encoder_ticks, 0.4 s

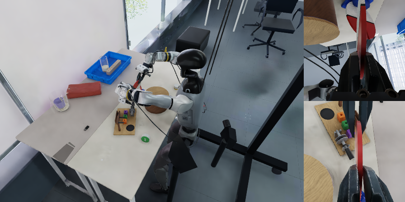R joints -83 -59 52 -1 43 44 56, 334 -40 192, 23 64 -74, 97 -13 20, 5. L joints -113 51 -127 26 92 20 59, 344 24 179, 2 -80 -60, 98 -12 19, 5. Camera -102 813 966, 26 -66 -70, -93 -38 1
1099,1376,2641,2033,2533,2550,2681,5,766,2623,608,2344,3092,2273,2720,5

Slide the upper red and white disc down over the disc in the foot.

1097,1374,2639,2030,2533,2547,2680,0,765,2624,609,2344,3092,2273,2719,26
